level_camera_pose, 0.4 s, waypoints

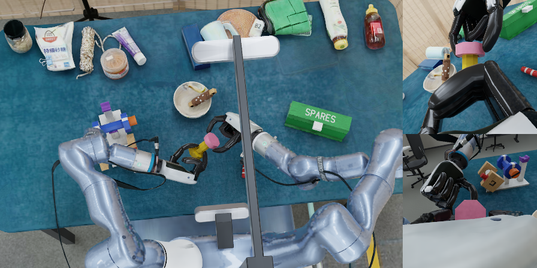R 32 1327 474, -87 38 -30, -25 18 95, 57, tips -9 86 127, -23 132 146, -25 79 89, -39 79 74, -58 82 68. L -1 1352 458, 55 24 80, 68 42 -60, 23, tips 3 96 120, 24 116 143, 24 77 86, 39 75 74, 56 75 66. Camera 1474, 0 94 35, 100 0 0
R508832369413538470475518595057t500500500i500500500m500500500r500500500l500500500 L500838365555524580568542440023t500500500i500500500m500500500r500500500l500500500

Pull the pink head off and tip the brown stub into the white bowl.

R508832369413538470476519595000t501505495i500493499 L500838365555524580568542440000
